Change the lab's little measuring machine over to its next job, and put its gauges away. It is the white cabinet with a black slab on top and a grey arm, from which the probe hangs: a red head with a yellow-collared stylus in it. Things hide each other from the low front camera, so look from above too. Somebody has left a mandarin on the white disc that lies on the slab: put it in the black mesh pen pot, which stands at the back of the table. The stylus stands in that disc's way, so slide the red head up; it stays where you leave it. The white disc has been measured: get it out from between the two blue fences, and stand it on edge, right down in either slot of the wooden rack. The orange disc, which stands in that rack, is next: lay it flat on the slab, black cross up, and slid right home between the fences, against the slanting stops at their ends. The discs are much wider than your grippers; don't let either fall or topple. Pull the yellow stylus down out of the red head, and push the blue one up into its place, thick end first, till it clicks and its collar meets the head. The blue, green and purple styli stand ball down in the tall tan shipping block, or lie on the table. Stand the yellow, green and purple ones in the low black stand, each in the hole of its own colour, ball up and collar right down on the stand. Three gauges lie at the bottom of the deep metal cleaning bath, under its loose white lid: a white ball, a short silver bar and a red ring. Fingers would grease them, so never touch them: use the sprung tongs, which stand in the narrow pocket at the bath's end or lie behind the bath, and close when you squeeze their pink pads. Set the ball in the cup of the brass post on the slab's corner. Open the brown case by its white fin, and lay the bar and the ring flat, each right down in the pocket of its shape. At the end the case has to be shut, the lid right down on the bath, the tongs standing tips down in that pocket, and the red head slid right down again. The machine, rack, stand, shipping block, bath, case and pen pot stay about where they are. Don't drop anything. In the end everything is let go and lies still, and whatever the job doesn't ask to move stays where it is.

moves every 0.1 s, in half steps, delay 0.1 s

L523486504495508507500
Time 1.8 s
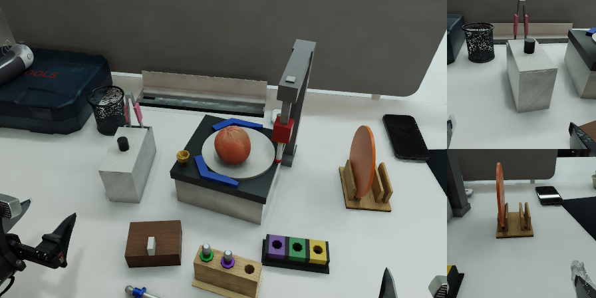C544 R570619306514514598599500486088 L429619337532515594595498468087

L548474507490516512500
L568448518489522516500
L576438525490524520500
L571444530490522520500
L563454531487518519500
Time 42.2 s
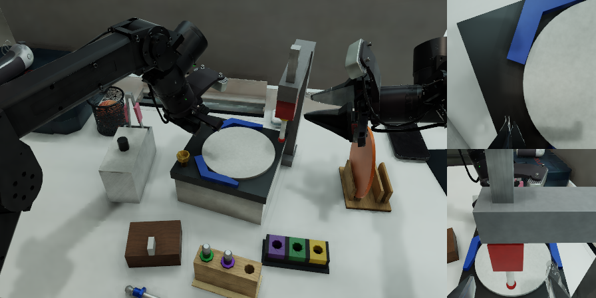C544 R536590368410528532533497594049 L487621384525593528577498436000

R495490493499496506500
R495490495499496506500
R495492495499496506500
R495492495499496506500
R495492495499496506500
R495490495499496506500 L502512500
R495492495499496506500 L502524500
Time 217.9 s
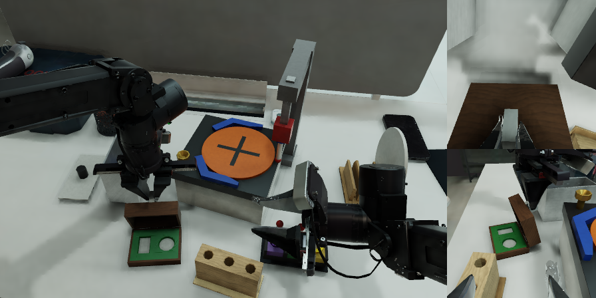C544 R513618332404520521521498598049 L467633352502600497600498507010

L493502497482502503491
L495502493491502504491
L495500493
L495500493
L495500493
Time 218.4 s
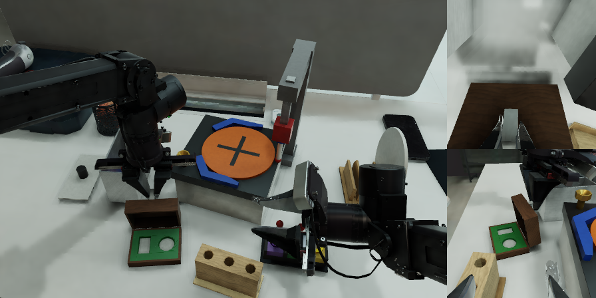C544 R513618332404520521521498598049 L467634352502600491600498507010

L495500493
L495500493
L495500493
L495500495
L495500497
L495500497
L496500499
L496500499
L496500499
L496500499
L496500499
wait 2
L498500498500500500519
L498500498500500500519
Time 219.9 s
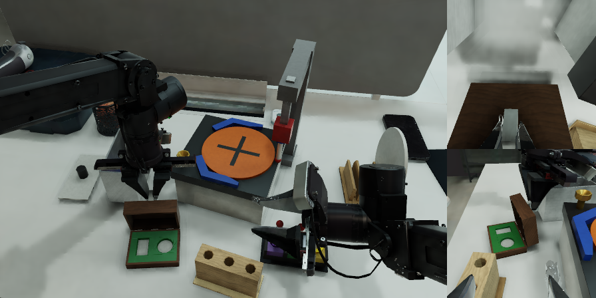C544 R513618332404520521521498598049 L466634351500599489600500506013

L502500500500500498515
L509498504
L511496504
L511496506
L509498506503500495500
L512484510503500495500
L514472512503500493500
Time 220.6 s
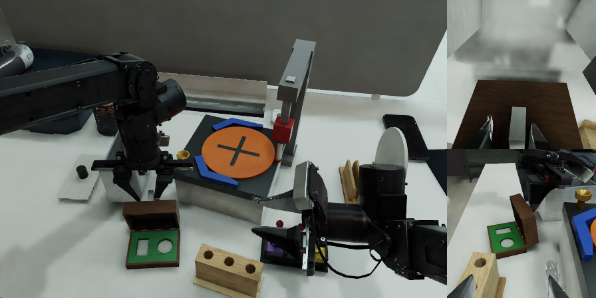C544 R513618332404520521521498598049 L465634351498599488600502505028

L515466514503498493500
L512466512
L507466535513502495509
L499464559523504494509
L496468566526504495505
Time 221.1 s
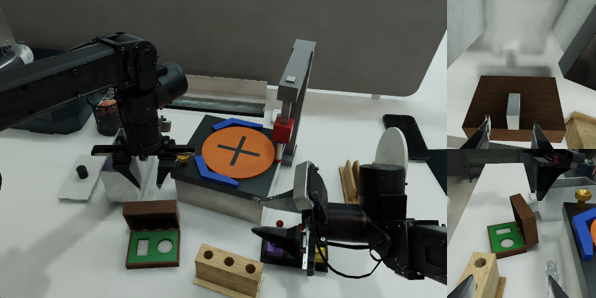C544 R513618332404520521521498598049 L466625356499600494600501503035

L491476571529506495506
L488480576535508493506
L492482567533506492500
L485480572535506493506
L482482577537508493505
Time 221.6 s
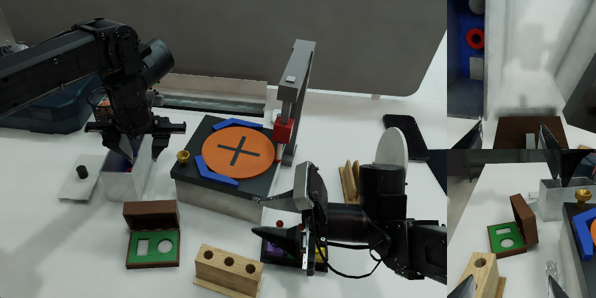C544 R513618332404520521521498598049 L461623370500599514600501499043

L483484570533508494500
L481486573535506491505
L483488570533506492505
L484488568531506492500
L489486561529506493500
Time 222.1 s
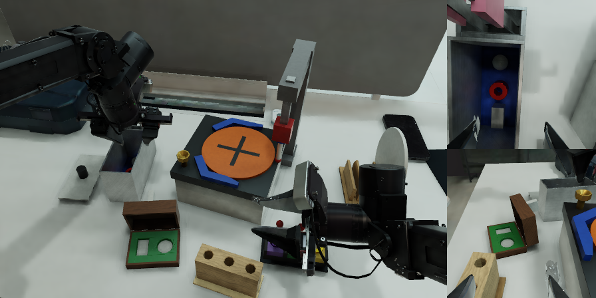C544 R513618332404520521521498598049 L454624383501594533600501494049

L499482541521504492500
L501482536517502493500
L500484535515502493500
L498486535517500493500
L500488533515500493500
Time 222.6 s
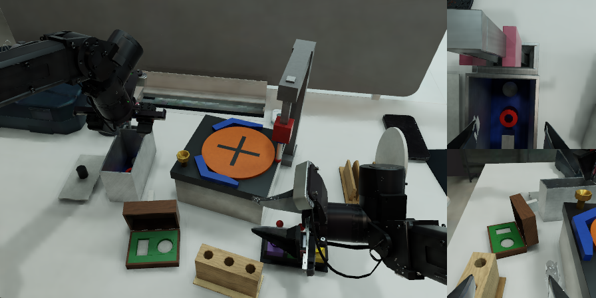C544 R513618332404520521521498598049 L451624389503591540600501492049

L500486531515500493500
L502484530515502493500
L499486529513502494500
L502484530513502494500
L504484524513500494500
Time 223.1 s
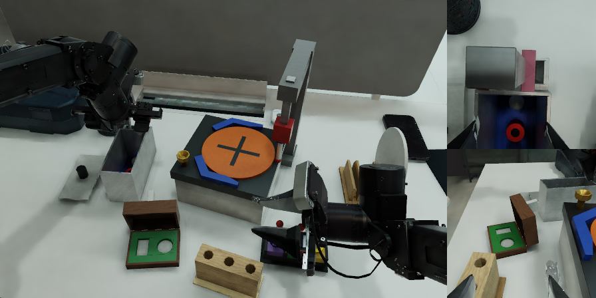C544 R513618332404520521521498598049 L449625391503590544600501492049

L510484519511500492500
L509484515509500492500
L511480516509500492500
L511480516509500492500
L511482516509500492500
L509482515509500492500
L511482514509500492500
L511482514509500492500
L509482515509500494500
L509482515509500494500
L511482514509500492500
L511482514509500492500
L511482514509502492500
L511482514509502492500
L511482514509500492500
L511482514509500492500
L511482514509500492500
L511482514509500492500
L511482514509500492500
L511482514509500492500
L511482514509500492500
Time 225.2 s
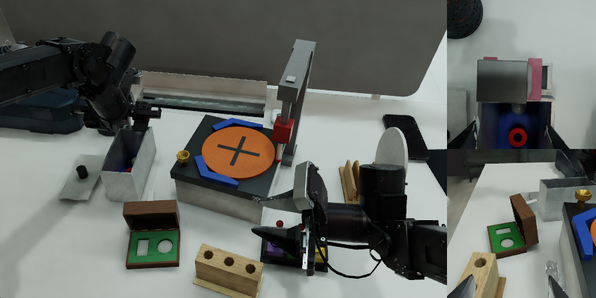C544 R513618332404520521521498598049 L449625393503589546600501492049

L508484511507500495500
L505490507
L503494506
L503496504
L503496504
L503494516
L503494526
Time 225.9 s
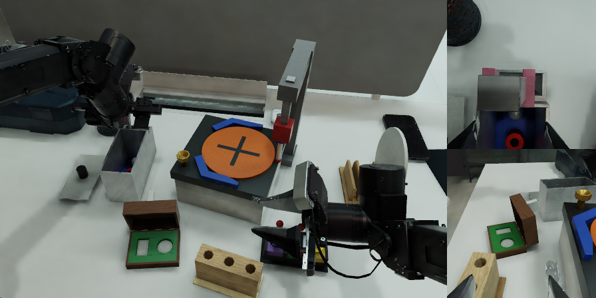C544 R513618332404520521521498598049 L450623394505588548600499492049

L502500520
L501508514498502498495
L503506518498502498495
L502502520
L500504512
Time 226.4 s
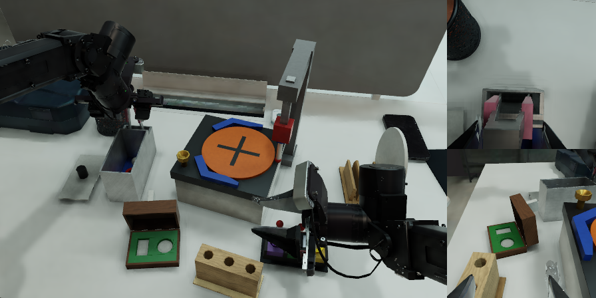C544 R513618332404520521521498598049 L450622400506587549600498492045

L502506510
L502504512
L503504516
L501504516
L499506508
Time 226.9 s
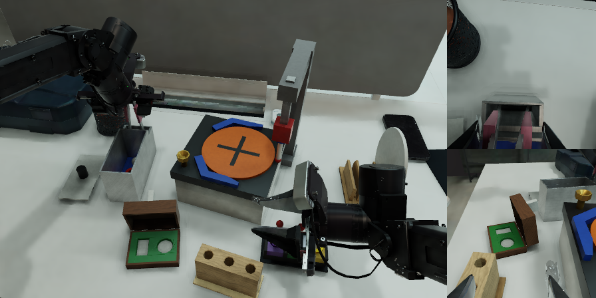C544 R513618332404520521521498598049 L451621403506587549600498492045

L500506502
L502504500
L502504502
L502506502
L502506502
L502506500
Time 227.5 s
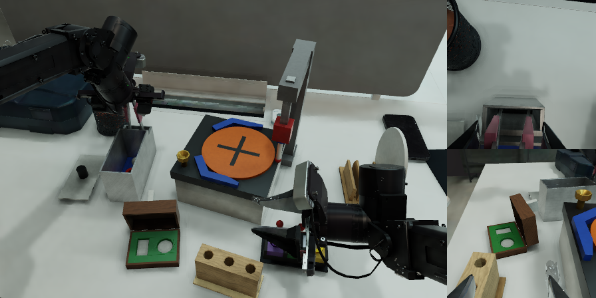C544 R513618332404520521521498598049 L450622403506587549600498492045

L502506500
L502506500
L502506500
L502506502
L500504502
L500504500
hold
L500500500500502500482
L500500500500500500482
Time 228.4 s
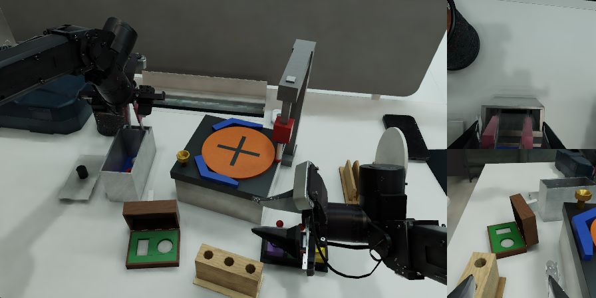C544 R513618332404520521521498598049 L451622403506587548600498491038

L500500502500500500489
hold
hold
hold
hold
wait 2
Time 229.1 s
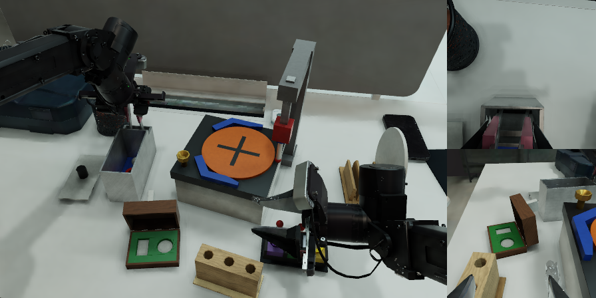C544 R513618332404520521521498598049 L451622403506587548600498491030

hold
L500484500
L500470498
L500454498
L499450496498502500500
L499446496
L497448494
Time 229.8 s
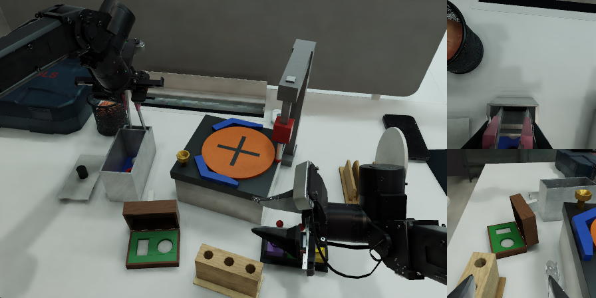C544 R513618332404520521521498598049 L451612404506587549600498491030

L496446491500500502500
L497446486502500502500
L499446486506500501500
L497446486508500501500
L496454468
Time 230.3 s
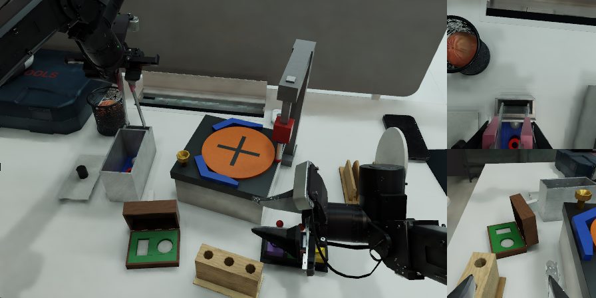C544 R513618332404520521521498598049 L450600402506586550600498491030

L495454452
L493470442500500500500
L496488444496500501500
L497496452
L497496460498498500500
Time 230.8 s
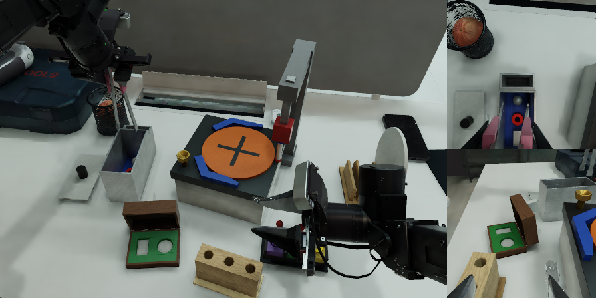C544 R513618332404520521521498598049 L449595391506587549599499489030

L498492470
L499492484
L498498488
L498502490502500500500
L498504490
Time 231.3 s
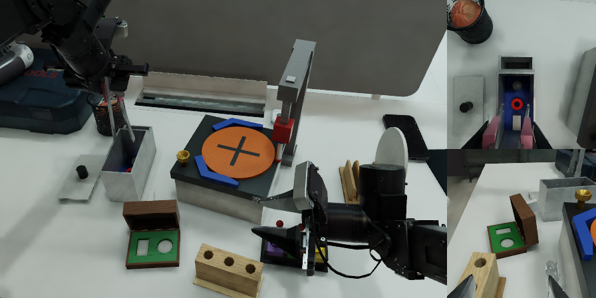C544 R513618332404520521521498598049 L449596384506588547599499490030

L501504492
L502504491
L501502492502498500500
L501498496
L500496498
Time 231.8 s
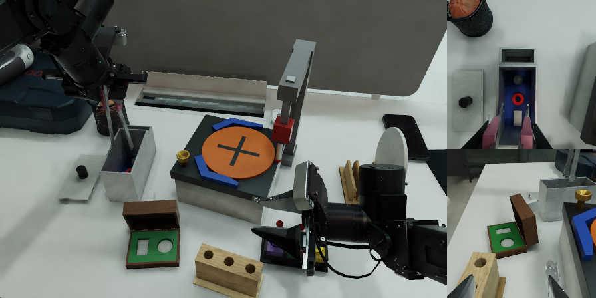C544 R513618332404520521521498598049 L449599383505588547600499490030

L500494500
L500492500
L500492500
L498492500
L498492500
L498492500
L498492500
L498492500
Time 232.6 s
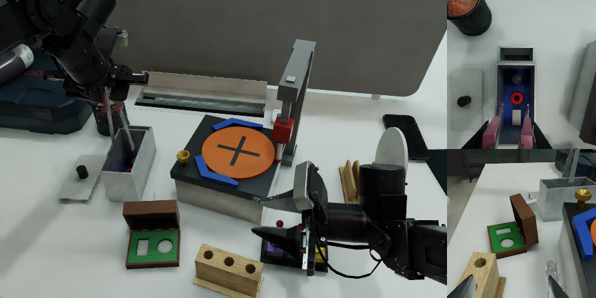C544 R513618332404520521521498598049 L449599382506588547599499490030

L500496500
hold
hold
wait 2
L501516506498500498500
L500536510494500499500
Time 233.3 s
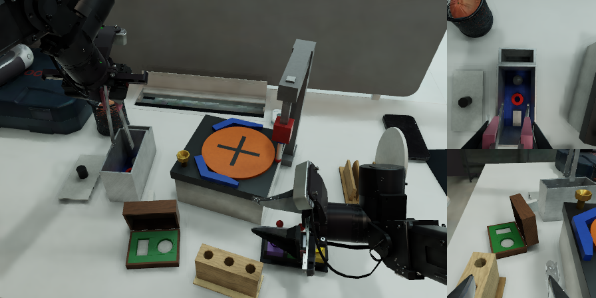C544 R513618332404520521521498598049 L449599382505588548600499490030

L503554514488500500500
L503566516486502501500
L505568513484502499500
L503558514486502499500
L504544509489500498500
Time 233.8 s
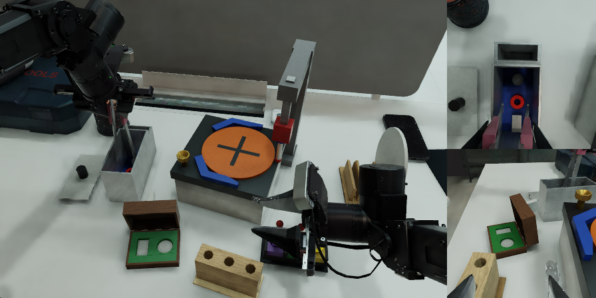C544 R513618332404520521521498598049 L449610385504591540600499491030

L503534506
L503530504
L502524502
L502520502
L502518502
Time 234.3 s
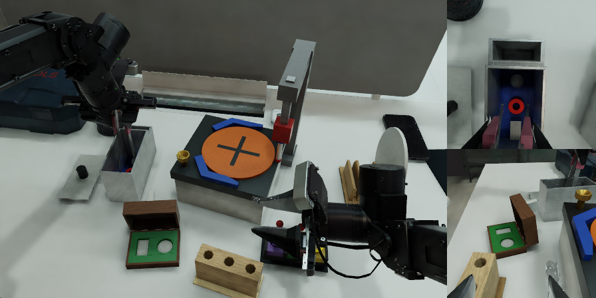C544 R513618332404520521521498598049 L449617386505592538600499492030

L502520500
L502518500
L502518500
L502518500
L502512500
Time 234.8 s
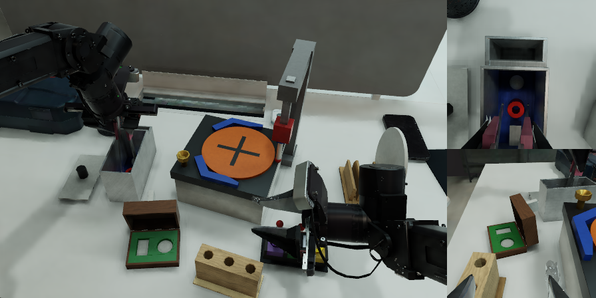C544 R513618332404520521521498598049 L449621386504593537600499492030

L502506500
hold
hold
hold
L500502498498502500471
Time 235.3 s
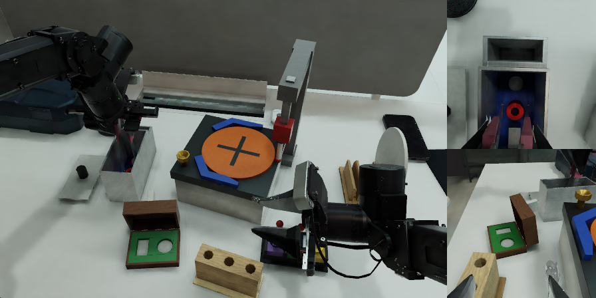C544 R513618332404520521521498598049 L449622386505593537600498492030

L500500500498502500471
L500500498498502500474
L500500498498500500475
L500502498498500500475
hold
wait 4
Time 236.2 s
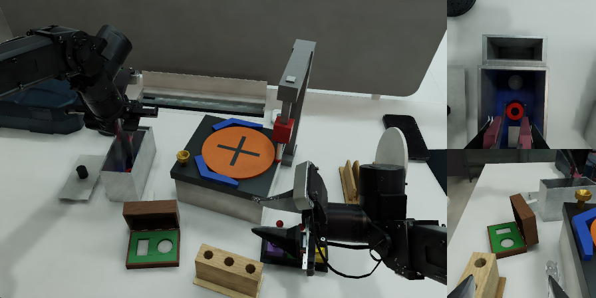C544 R513618332404520521521498598049 L449622386505593537600498491026

hold
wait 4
L499496496504500499490
L501490492508500501490
L500484488512500500490
L500480490514500499490
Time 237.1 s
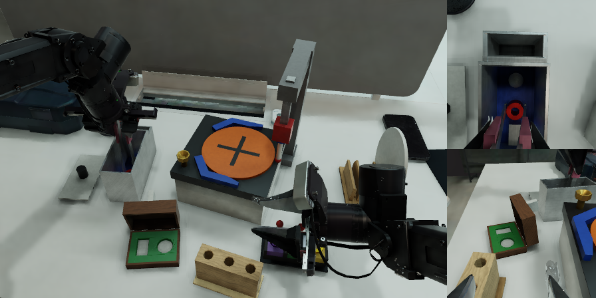C544 R513618332404520521521498598049 L449622384505592538600498491026

L501476492516500499490
L501476492516500499490
L499476492514500499490
L499476492514500501490
L497458496513500502490
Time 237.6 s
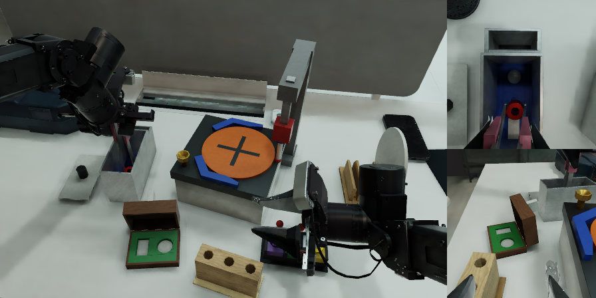C544 R513618332404520521521498598049 L449617381507588546599498490026

L498438500508498501490
L498424502
L498424498
L497432494
L495438495
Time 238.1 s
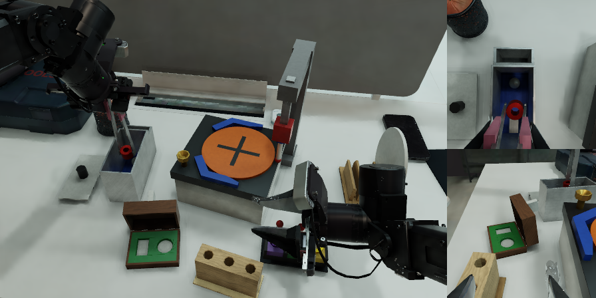C544 R513618332404520521521498598049 L449600382508586550599497490026

L491444475498502502490
L488452455500504500490
L490462435500506498490
L494466426503508495490
L494476424501508494490
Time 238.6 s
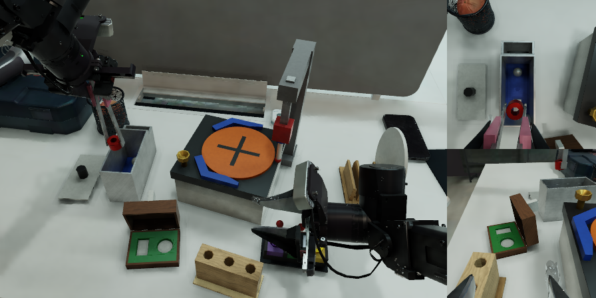C544 R513618332404520521521498598049 L447589372509586550599496488026

L499488453499506496490
L503490453499502496490
L505492438499500496490
L504484422499500494490
L501486453
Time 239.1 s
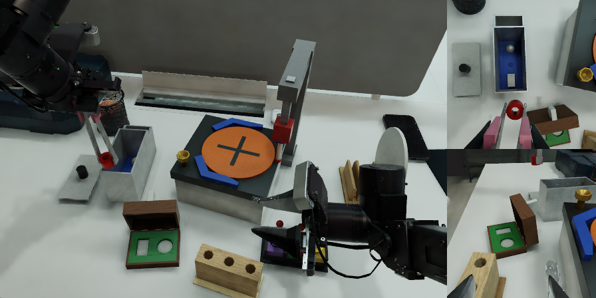C544 R513618332404520521521498598049 L448585357515586549598492484026

L506500454497494496490
L516508442495492497490
L521504425495492495490
L510500455499492496490
L518516464498488498490
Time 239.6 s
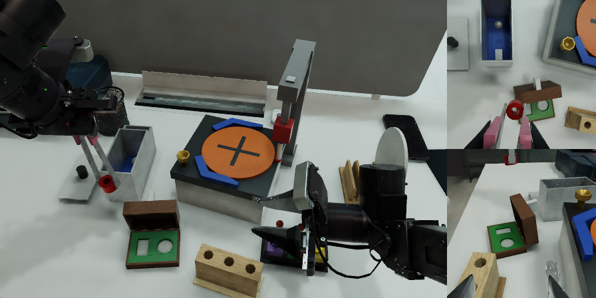C544 R513618332404520521521498598049 L451585343518587547598487487026

L532530464498486502490
L544534453498484500490
L544540474500482502490
L545548492503482506490
L549554503505484507490
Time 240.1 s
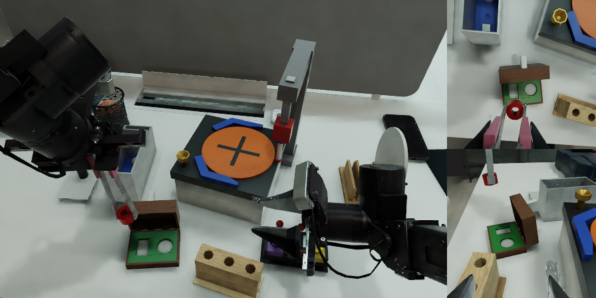C544 R513618332404520521521498598049 L461594335511588546599490497026

L529534505505488505490
L529532513507490505490
L532540520508490509490
L541552521508492511490
L523534516505494507490
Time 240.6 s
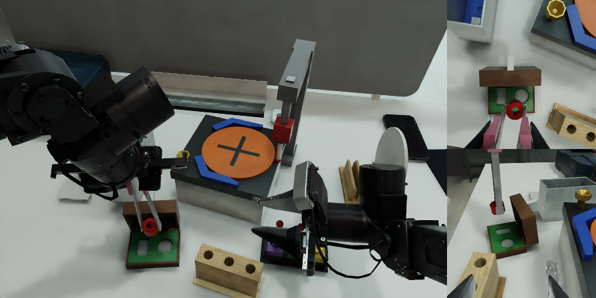C544 R513618332404520521521498598049 L470605337503588547600496502026

L510526512507496505490
L506528509507498505490
L506532509505498505490
L504524509
L499518508
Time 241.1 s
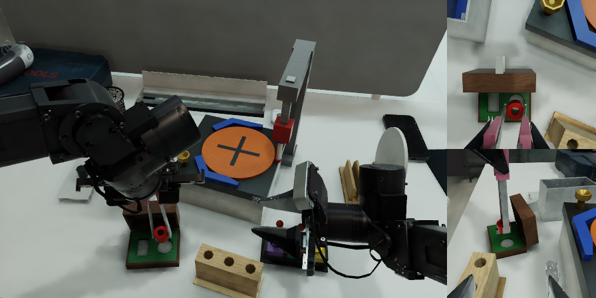C544 R513618332404520521521498598049 L473612338500588548600498503026

L499516506
L497518505
L497516505
L497516505
L497514505
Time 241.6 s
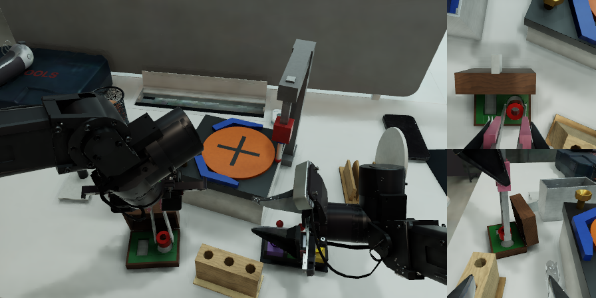C544 R513618332404520521521498598049 L473616338501588548600497503026

L497510505
L497504505
L497500505
L495500505
L495500505
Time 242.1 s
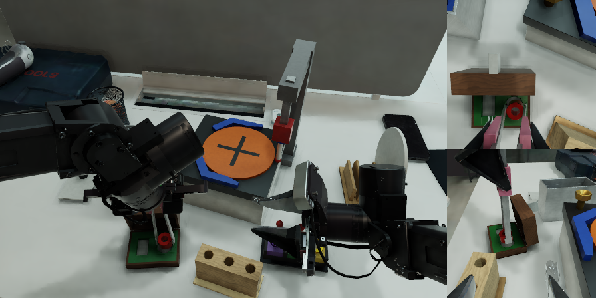C544 R513618332404520521521498598049 L473617338500587549600498504026

L496500503
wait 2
L498504502
L498506502
L498508502
L499510504
